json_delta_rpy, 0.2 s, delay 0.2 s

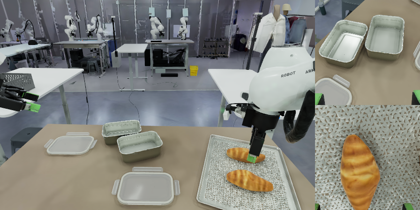R 410 -344 140, 4 3 -100, 88 -47 2, 83. L 462 357 296, 47 -72 -51, -84 -54 -1, 83. Camera -86 -38 544, 91 1 -42, 1 -100 -1

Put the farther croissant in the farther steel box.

{"right": {"position": {"x": -1.8, "y": -3.8, "z": -0.3}, "grip": 1.00}, "left": {"position": {"x": -0.4, "y": 3.5, "z": 5.7}, "rotation": {"roll": -0.6, "pitch": -0.2, "yaw": -0.4}}}
